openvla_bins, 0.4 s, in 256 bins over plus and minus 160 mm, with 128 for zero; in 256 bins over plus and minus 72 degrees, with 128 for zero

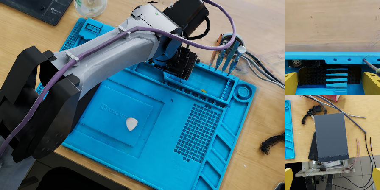R 312 206 419, 25 -8 96, 86 47 -18, 93. L 56 -79 847, 12 11 99, 91 39 -15, 73. Camera 783, -2 -35 -94

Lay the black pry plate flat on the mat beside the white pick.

128 128 128 128 128 128 255 127 115 93 128 128 128 193
